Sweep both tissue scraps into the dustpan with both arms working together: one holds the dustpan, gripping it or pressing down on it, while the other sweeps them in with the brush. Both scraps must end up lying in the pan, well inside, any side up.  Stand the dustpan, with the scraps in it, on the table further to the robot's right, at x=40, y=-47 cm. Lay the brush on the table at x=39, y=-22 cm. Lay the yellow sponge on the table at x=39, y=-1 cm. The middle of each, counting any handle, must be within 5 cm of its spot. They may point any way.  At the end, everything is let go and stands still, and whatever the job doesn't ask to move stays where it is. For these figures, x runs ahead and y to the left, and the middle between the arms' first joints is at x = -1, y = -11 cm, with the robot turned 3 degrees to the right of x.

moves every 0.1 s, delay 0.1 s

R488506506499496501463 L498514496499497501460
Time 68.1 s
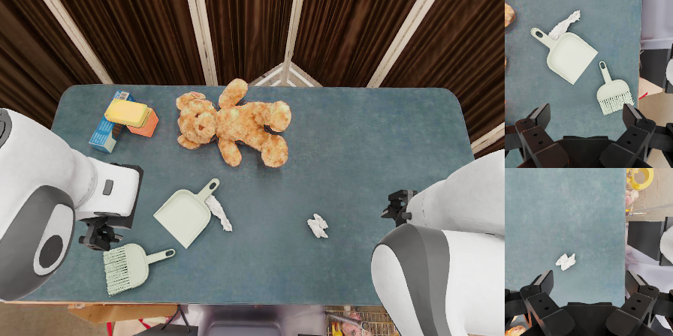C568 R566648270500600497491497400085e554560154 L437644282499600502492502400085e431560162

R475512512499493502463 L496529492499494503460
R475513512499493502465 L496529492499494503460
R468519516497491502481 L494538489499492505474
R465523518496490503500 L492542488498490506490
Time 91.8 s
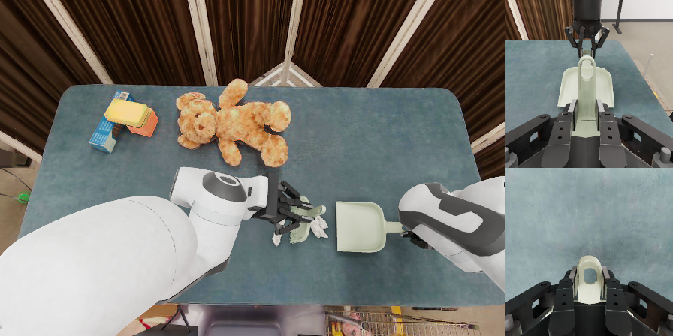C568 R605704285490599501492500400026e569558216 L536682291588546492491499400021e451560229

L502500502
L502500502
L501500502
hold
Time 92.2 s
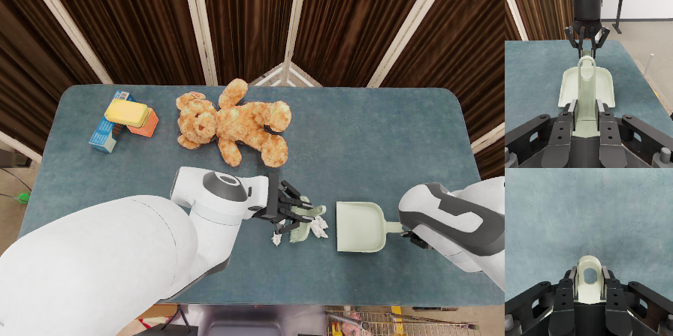C568 R605704285490599501492500400026e569558216 L536682291588546492491500400021e452561229

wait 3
R496504498 L501501498
R492508496 L503503497
R490512495 L505505496
R489516495 L508507494
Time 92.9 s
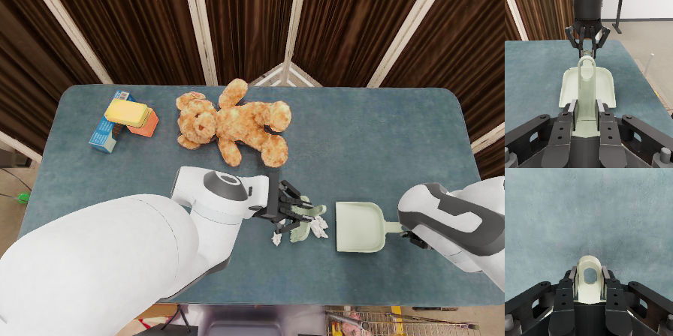C568 R605704285490599501492500400026e569558217 L536683291588546492491500400021e452561230

R492515496 L516506493
R495513498 L525505494
R498511500 L536502496
R499510501 L544502497
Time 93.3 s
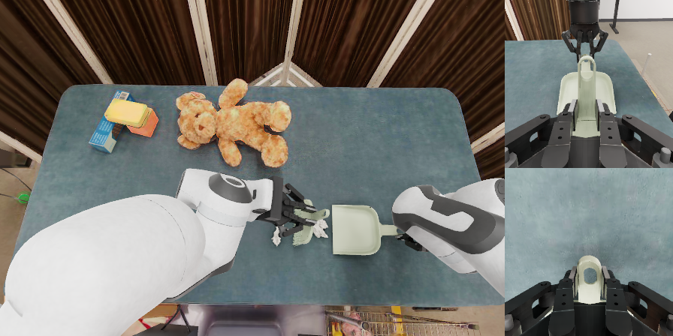C568 R603707283489599499492498400026e569558218 L539684289588546490489500401021e453562231

R499509501 L549502498500497501490
R499509501 L551502498500497501490
R499509501 L550502499500496501490
R499510501 L549502500499496501490
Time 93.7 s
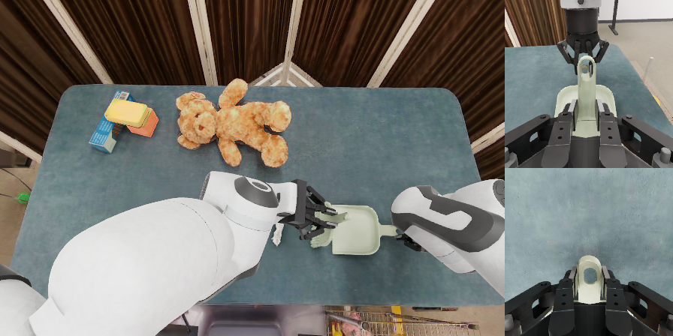C568 R603708283489599499491498400026e570559219 L553684287589545490488501401021e458564232

R499511501 L546501500498496502490
R499511501 L544501500498496502490
R499512500 L542500501498496501490
R499512500 L542499500498495501490
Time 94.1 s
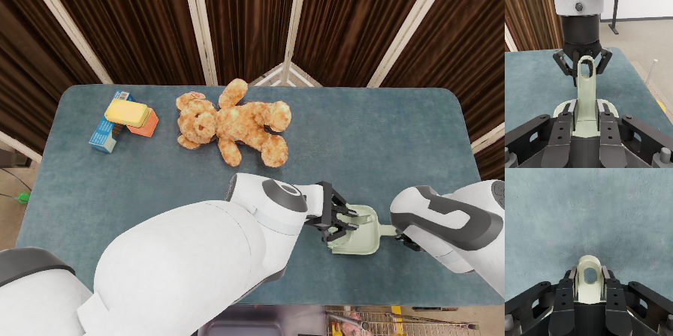C568 R603708284489599500491499400026e570559220 L565684286588546490488502401021e463567233

R498512500 L538499499497495500490
R498512500 L533501499497496501490
R498512500 L522502499497496501490
R498511500 L513503500497496501490
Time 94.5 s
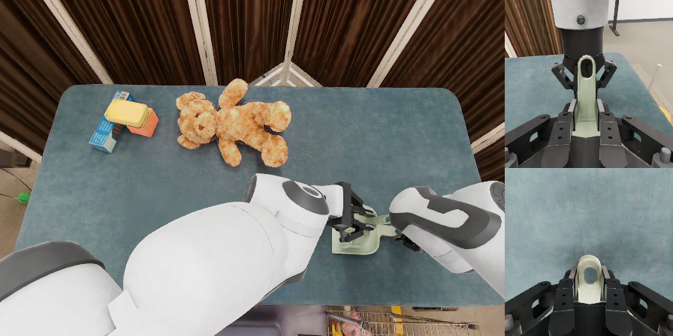C568 R603709283489599500490499400026e570559220 L575683286589545490488502401021e467569234

R498510501 L502497501497496501490
R497509501 L495492500497495502490
R497509501 L481486501498496502490
R498507500 L467480502498496501490
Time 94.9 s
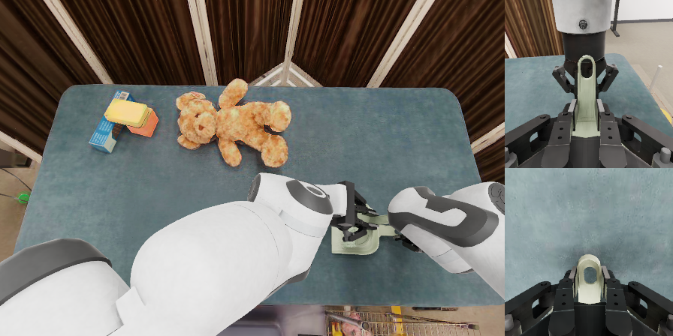C568 R603711284490599500491499400026e570560221 L576683286589545490488502401021e467570235

R500505499 L467480500498496501490
R503502498 L457479497498497501490
R504499497 L451480494
R503498498 L451482492
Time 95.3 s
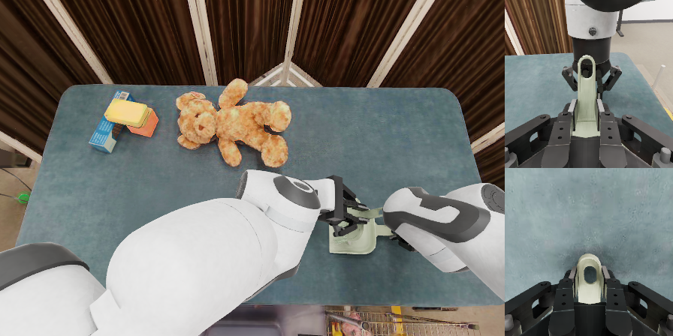C568 R602713284490599501491500400026e570561223 L568681290589546493491502400021e464567234

R502498498 L447483492
R501498499 L446483492
R500497500 L449483491
R500497500 L448483491
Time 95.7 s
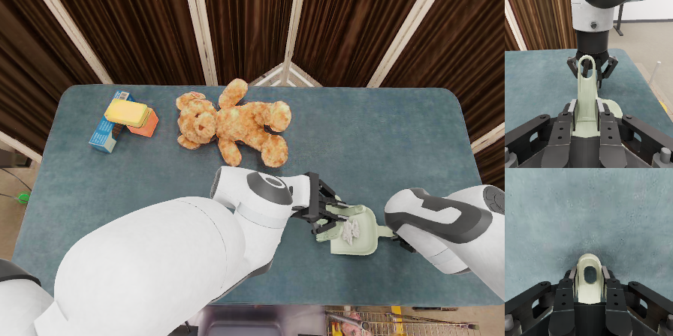C568 R603713284490599501491500400026e571561223 L555680291589546493491501400021e458563231

R500497500 L447483491
R500497500 L450483491
R500497500 L451483492
R499497500 L456484492
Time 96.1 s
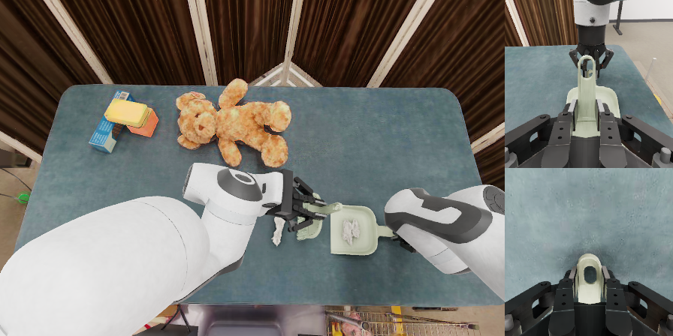C568 R603713284490599501492500400026e571561223 L542678292588546492491501400021e452560228

R499497500 L461485491
R499497500 L466486491
R499498500 L475487490
R499498500 L479487490
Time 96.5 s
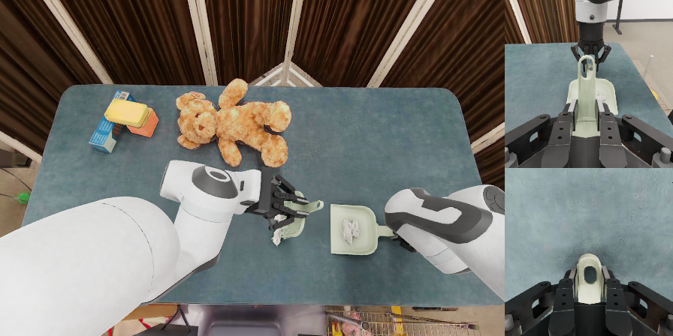C568 R603713284490599501492500400026e571561223 L531677293589546492491501400021e448559226

L481488490
L482488491
L483488491
L483488492
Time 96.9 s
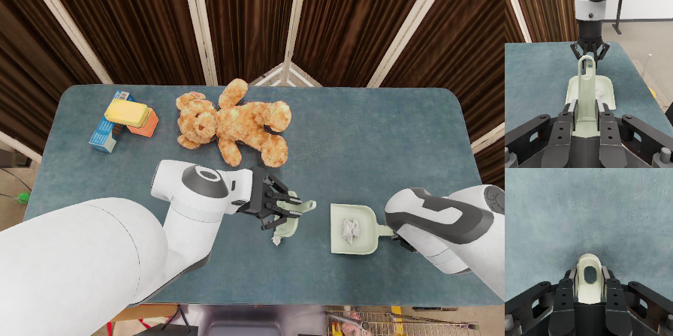C568 R603712284490600501492500400026e571561223 L527677293588546492491501400021e446558225

L484488491
L484488491
L486488491
L489488491
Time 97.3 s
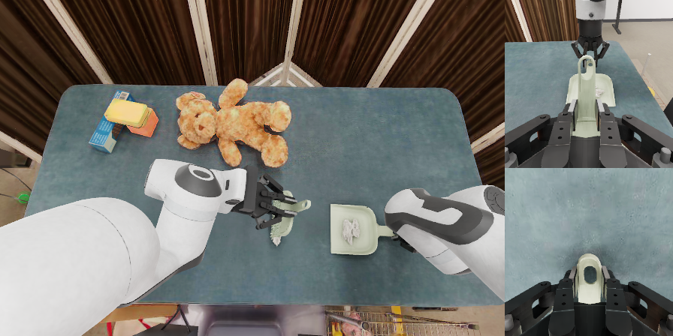C568 R602712284490599501492500400026e570560223 L525676293588546492491500400021e445557225

L492489491
L493489491
L494489491
L494490492
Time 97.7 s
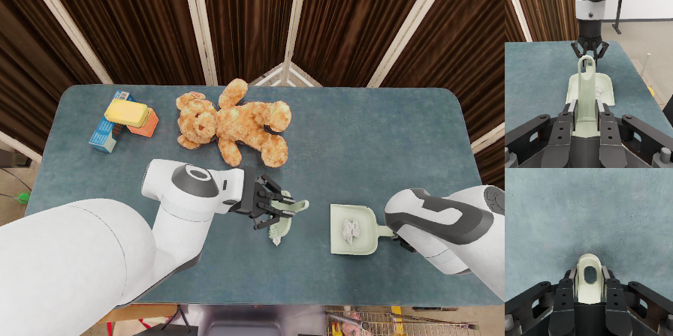C568 R602712284490599501492500400026e570560223 L523676292588546492491501400021e444557224

L496491494
L498494497
L499497499
hold
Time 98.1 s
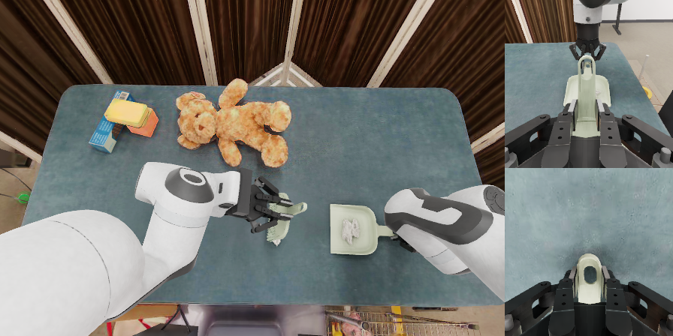C568 R602712284490599501492500400026e570560223 L522673290589546493492500400021e443556220

L501503502
L501504502
L502504502
L502504502
L502504502
L502504502
L502504502
L502504502
R497493500499501499490 L490506506499504498490
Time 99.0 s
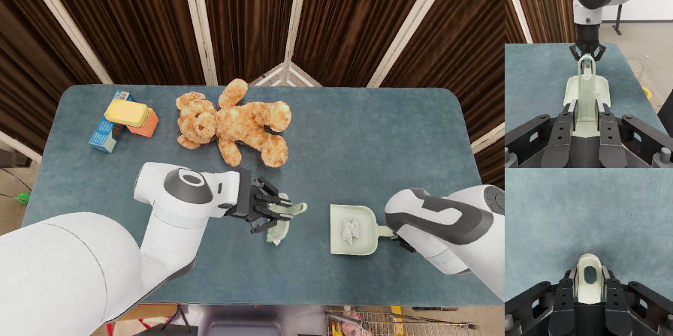C568 R602712284490599501492500400026e570560222 L522673290589546493492500400021e442556220

R494487500 L479507511499507496490
R480482500500503498490 L469511516499508494490
R467479499501504497490 L464516520500507493490
R463481497501504497490 L469517518501506493490
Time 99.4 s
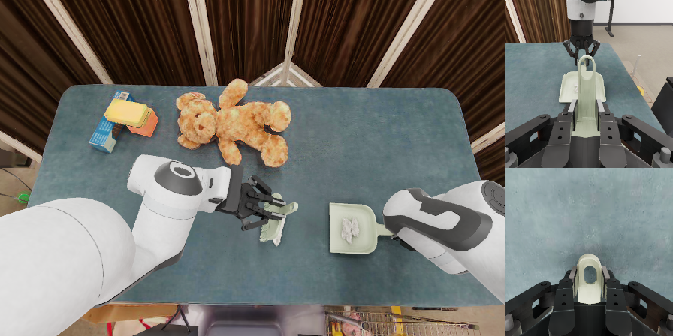C568 R600709284492600500491499400026e569559220 L516675291589544486486498401021e442557224

R457485495500504496490 L480517513502505495490
R457489494500504496490 L489516509502504496490
R460492495501505496490 L495512506502503497490
R464495496501504497490 L497509504503503497490
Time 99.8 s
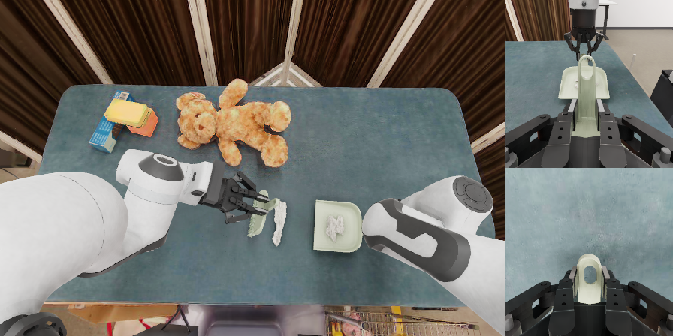C568 R588705284496600499487498401026e564556213 L508680295590541483483497402021e442560232

R477497498502503497490 L497504504503503497490
R482499499502502498490 L498500504503502497490
R485501500502502498490 L498498504503501497490
R485502501502502498490 L499497503503501497490
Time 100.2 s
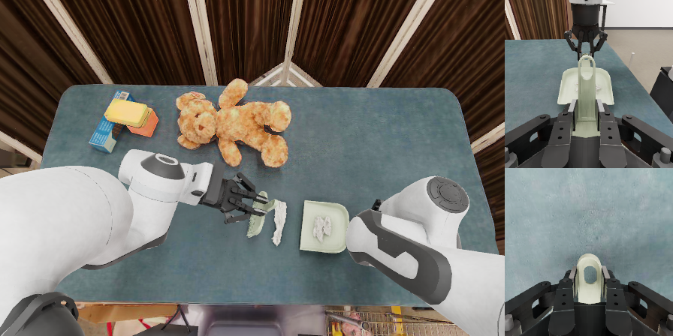C568 R580704282498600498484497401026e562555210 L508683295590540482482496402021e443562235

R485502502502502498490 L499496503503501497490
R486502502503502498490 L499496503503501497490
R487501502503501498490 L499497503503501498490
R488501502503501498490 L499499502
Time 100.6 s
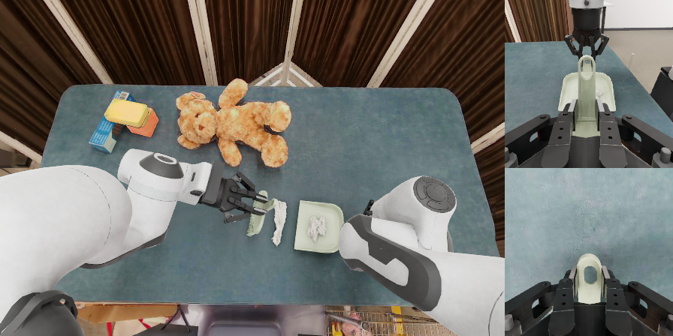C568 R576704282500600497482497402026e561555210 L507682296590539482481498402021e442562235

R490501502503501499490
R491501502503501499490
R492502502
R494502502
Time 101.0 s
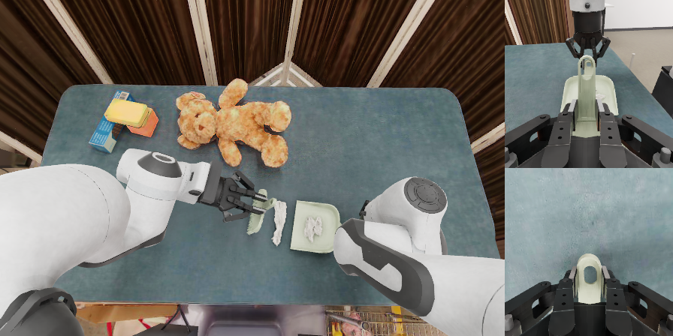C568 R573704282501600497481497402026e561555210 L507682296590539482481500402021e442562236

R495502503
R497501503
R497501503
R497501503
R497501503
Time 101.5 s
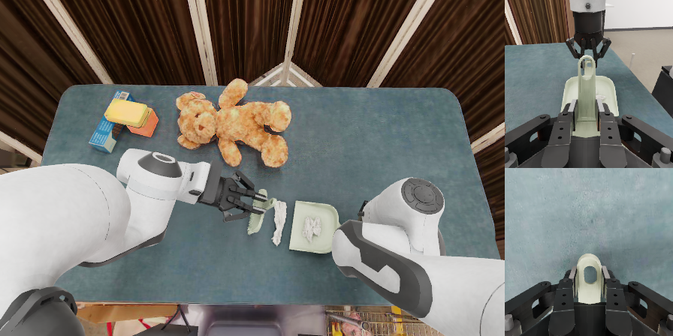C568 R573705282501600498481498402026e561555210 L507682296590539482481500402021e442562236

R498501502
hold
hold
hold
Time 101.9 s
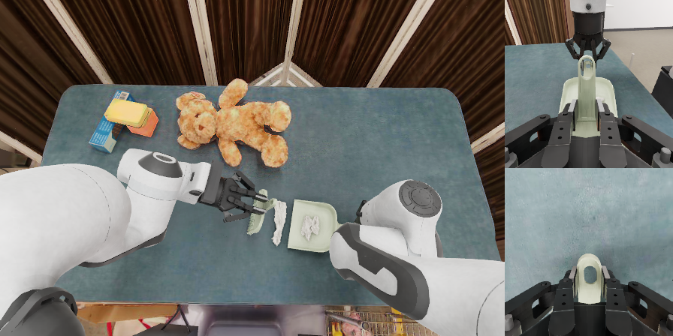C568 R572705283501600500481500402026e560555210 L507682296590539482480500402021e442562236

R502500500
R502500500
hold
hold
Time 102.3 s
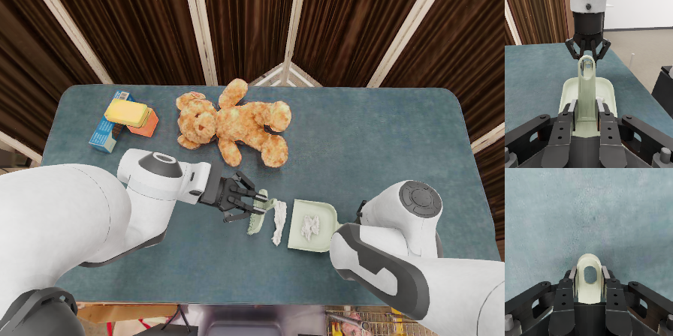C568 R572705283502600500481500402026e560555210 L507682296590539482480500402021e442562236

hold
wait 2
R498501499 L508501497
R496501498 L516502494
R496505498 L523505492
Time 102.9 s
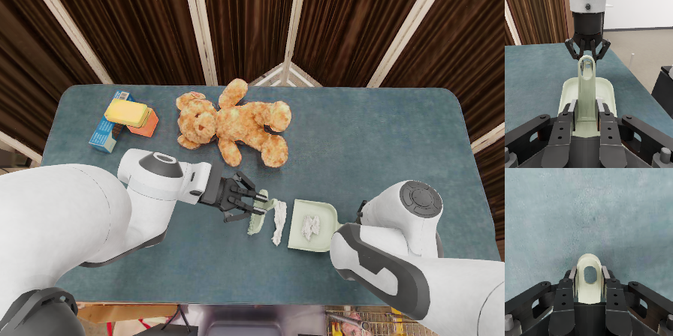C568 R572705283502600500481500402026e560555210 L508682295590539481480500402021e442562236

R496508498 L526508492
R497512498 L524509495499497499490
R498514499 L520510497499496499490
R499515500 L519508498500496499490
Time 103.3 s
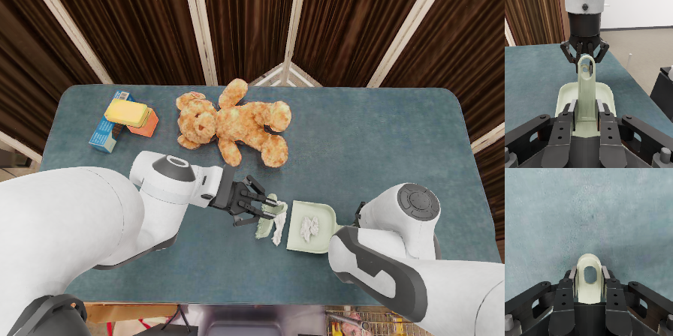C568 R571705282502600500482501402026e560555210 L514683293590539480478499402021e444562236

R499515501 L520505499501497499490
R499514502 L529502498501497500490
R499513502 L537501497
R499512502 L544500496
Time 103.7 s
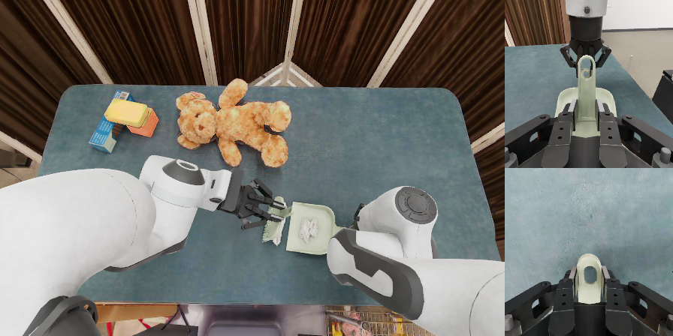C568 R571707281502600501482501402026e560555212 L519684291590538480479499402021e446563236

R500512503 L547500495
R500512503 L545501495
R499513503 L543501496499497500490
R499514502 L540502497498497500490
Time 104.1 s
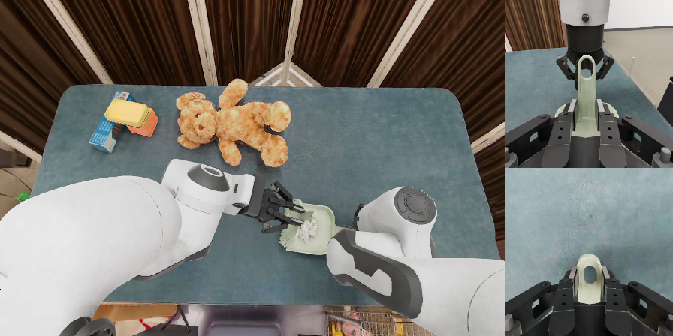C568 R571708281502600501482501402026e560556212 L532683289590539480478501402021e450563235

R499514502 L537503499498497500490
R499515502 L529503501498496500490
R499514502 L523503502498496500490
R499514502 L513502503498496501490
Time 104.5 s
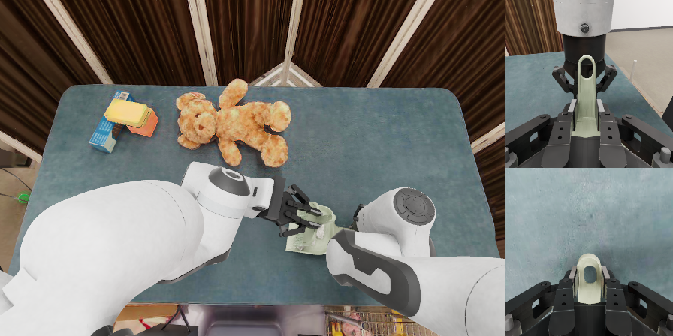C568 R571709281502600501482501402026e561556213 L542683287590538480478502403021e453564236

R499513502 L507500503498496501490
R499512502 L497493506498496501490
R499511502 L488486507498496500490
R499511502 L474483509498496500490
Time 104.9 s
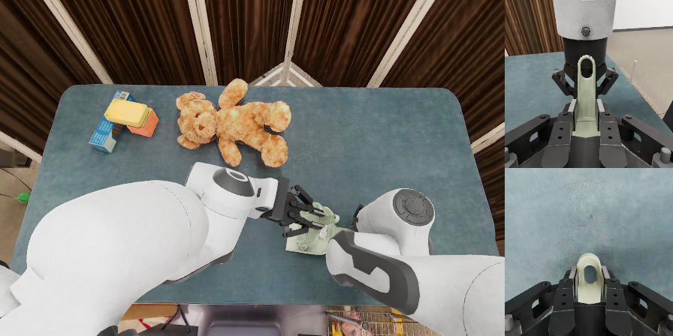C568 R571709281502600501482501402026e561556215 L543683287590538480478501403021e453564236

R499510502 L460479511499496500490
R499508503 L458480508499497500490
R499505503 L453480505
R499501504 L452481500
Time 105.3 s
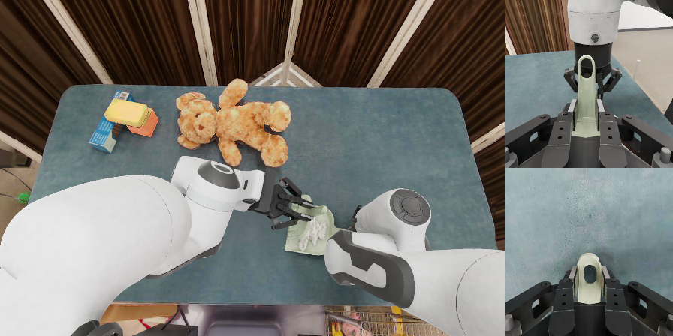C568 R571712281502600500481500402026e561557217 L535681292591538482480502402021e450563235

R499499503 L455483497
R499497503 L453483497
R500496501 L455484497
R500497501 L458484497
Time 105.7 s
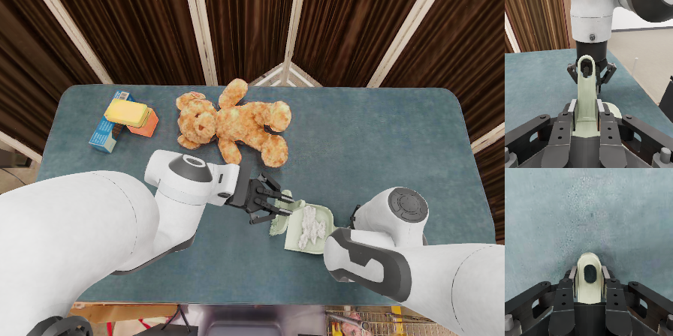C568 R571713282502600499481500402026e561558219 L521679294591538482480502402021e445561234

R500497500 L469485495
R500497499 L474486494
R500497499 L479486493
R500497499 L481487493
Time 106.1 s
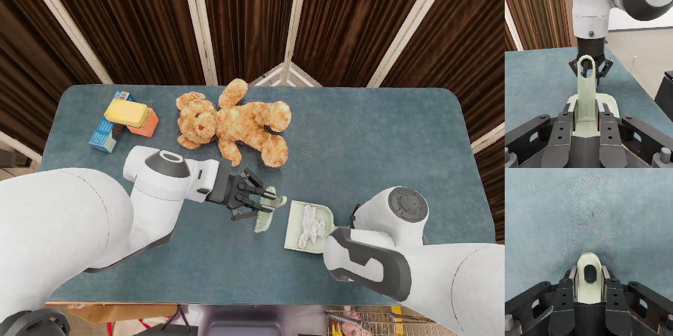C568 R571713282501600499481500402026e561558219 L512678296591538483480502402021e442560233

R501497499 L482487494
R501497499 L484487493
R501497499 L485487493
R501497499 L487487493
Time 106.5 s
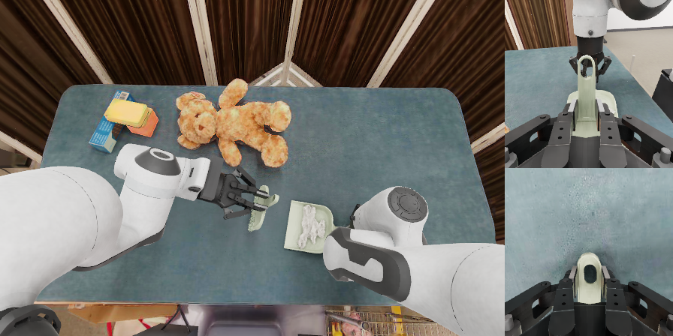C568 R571713282501600500481500402026e561558219 L507677297591538482480502402021e440560233

R501497499 L487488493
R500498499 L488488493
R500498498 L490488492
R500499497 L492488492
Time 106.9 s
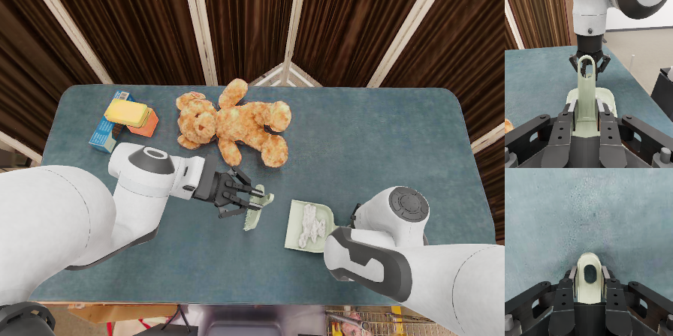C568 R571712283502600500481500402026e561558218 L505677297591538482480502402021e440560233

R500500497 L495488492
R500500496 L496488491
R499500496 L496489491
R499500497 L496489491
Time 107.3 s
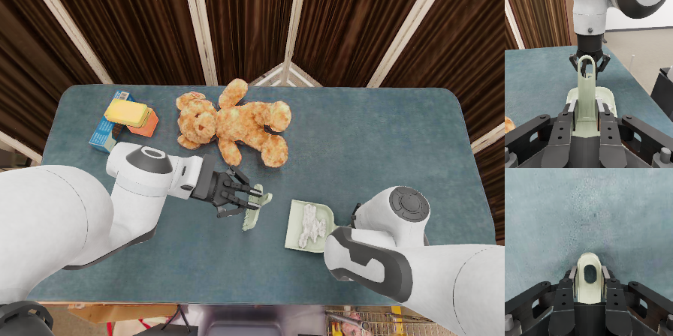C568 R571712283502600500481500402026e561558218 L504677297591538482480501402021e439560232

R499500498 L497490492
L498492494
L500496496
L501499498
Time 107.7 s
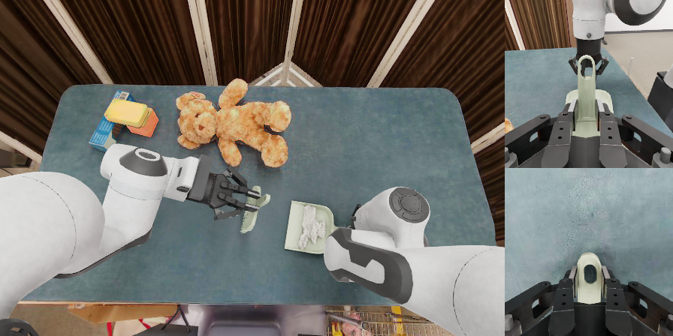C568 R571712282502600500481500402026e561557218 L503674296591538483481500402021e438558229

L502502500
L502504501
L501504502
L501504503
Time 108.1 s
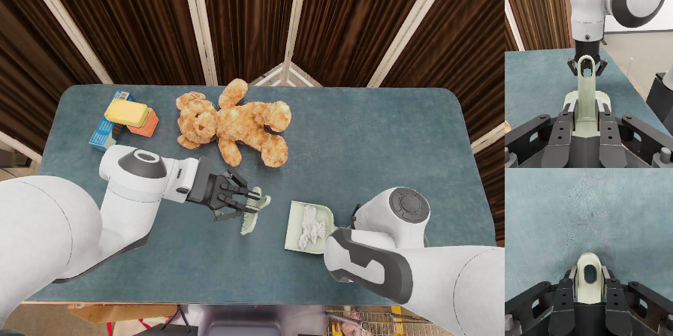C568 R571712282502600500481500402026e561557218 L503673295591538483481500402021e438558228

L500504503
L500504503
L500504503
L500504503
L501504503
R507496502500500503490 L505508502501500506490
R514491504501500505490 L510513501502500511490
R528490507501500505490 L515515500503501516490
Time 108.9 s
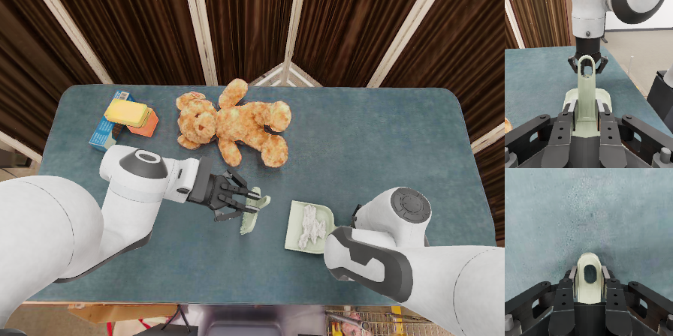C568 R571712282500600500481500402026e561557218 L503675295590541483482500402021e439558228

R540490512501500504490 L519513497503501518490
R544493514 L519508497503501517490
R548497516 L517503496504500516490
R549501516 L514500496504500516490
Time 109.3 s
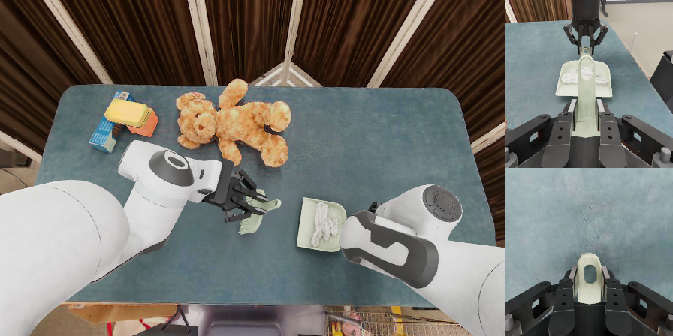C568 R581709283496600501481500402026e563557216 L508682295581556484481499402021e442558227

R551505517 L512499495504500516490
R542508515 L508496495503500512490
R543515516 L511498495504500515490
R545520516 L513502494505499518490
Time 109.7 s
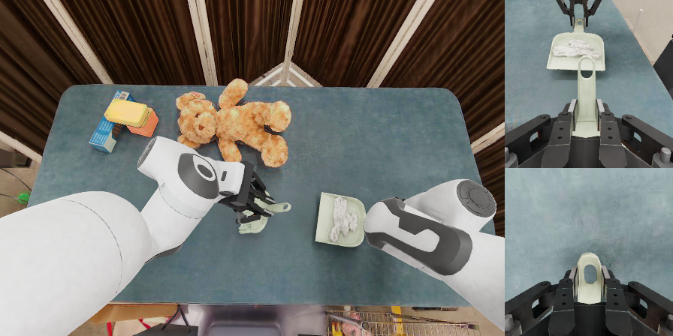C568 R593706286495600502480501402026e566557216 L512685295571569485480499402021e444557224

R539520515 L512501495504499516490
R531523512498499498490 L517503493505499518490
R523525510497499498490 L517507494505500520490
R515523509498499498490 L518512495506499523490
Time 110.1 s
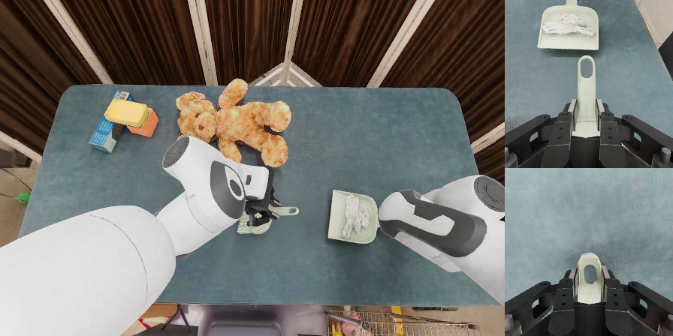C568 R601708288496600502480501402026e569559220 L515687294558580487480499402021e447557223

R512520508498499497490 L521516495506499524490
R511516508499499497526 L523522496505499525490
R511513508500499497526 L524528498505499525490
R511510508500499497526 L524533501505499525490
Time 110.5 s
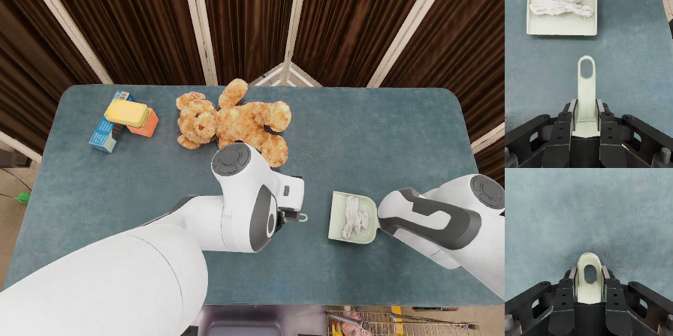C568 R602711288496600500480499402030e570561223 L521691291531595493480500402021e452558222

R511508508500499497517 L523535503505499525490
R511495508 L522539504505499524490
R511483509 L521541504504499524490
R513470512 L515537505503499518490
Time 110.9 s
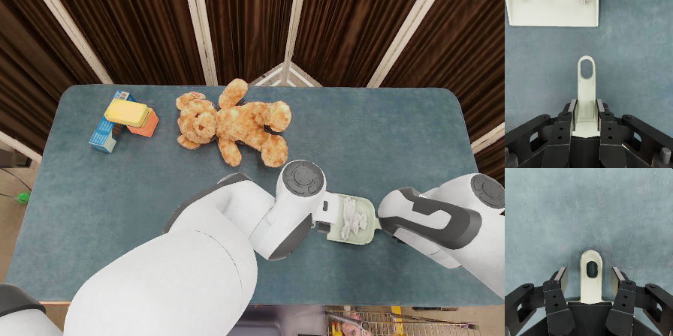C568 R603710289496600501481500402052e570560223 L528701289504600500480500402021e462563227

R513459514 L511532506502498513490
R513454516 L506527507501498509490
R515453518 L500519507501498506490
R516455519 L499513506500499503490
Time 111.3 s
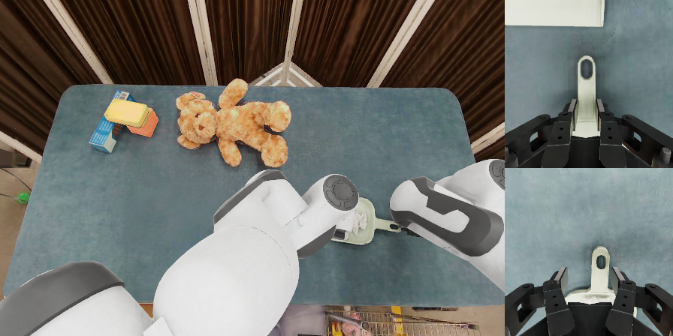C568 R605699293496600501482501402052e568558216 L532711289491600502480500402021e473570230

R515471514498501498500 L498507504
R513485510498501497500 L499502503
R512496506498501497500 L499499502
R511502503497501497500 L500499502500499500527
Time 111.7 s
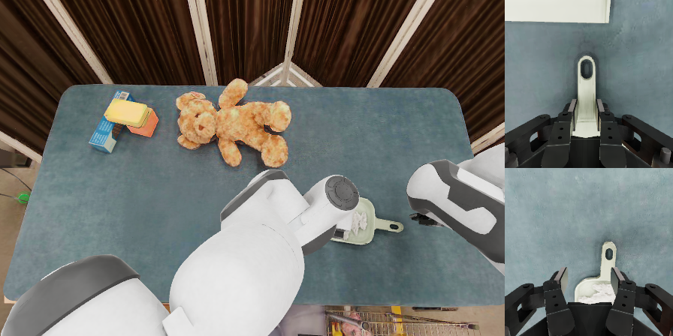C568 R606688297495600503482502402052e567556211 L532714290489599502480500402021e475572231

R510504502497501497500 L499499502500499500527
R510504502497501497500 L499499502500499501527
R511504502497501497500 L499499501500499501519
R511504502497501497500 L499499501500499501506
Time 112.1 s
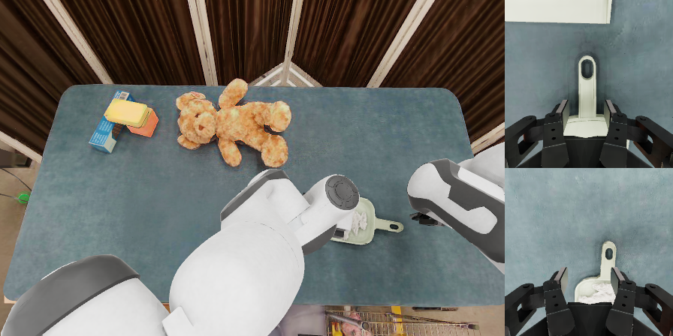C568 R606688297495600502482501402052e567556211 L532714290489599502481500402045e475572231

R511504503498501497500
R509504503498501497500
R507505503
R504506503
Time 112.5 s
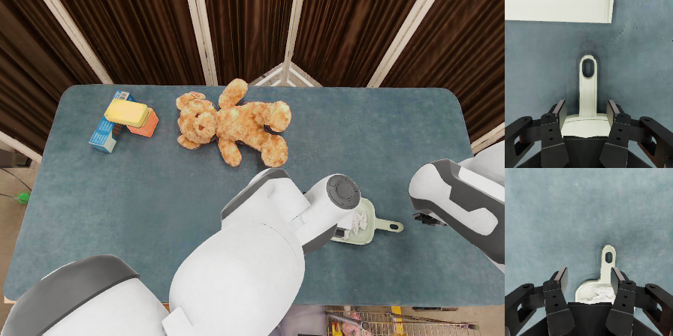C568 R608688297497600501481501402052e567556211 L532714291488599502481500402048e475572231

R502505502
R501503502
hold
L501496500
